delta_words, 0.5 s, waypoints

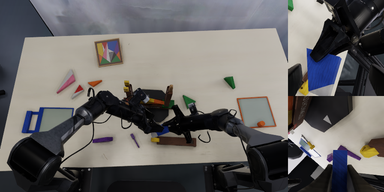R 86 807 190, -79 62 4, 40 56 -73, 16. L 35 736 189, 80 58 -13, 34 -63 -70, 82. Camera 907, -1 93 37, 100 1 0

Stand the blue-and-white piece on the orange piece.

R left 1 down 16 near 25 tipnear 32 cw 20 tipright 1 close 16 L left 32 down 8 tipaway 28 cw 18 tipleft 6 close 48
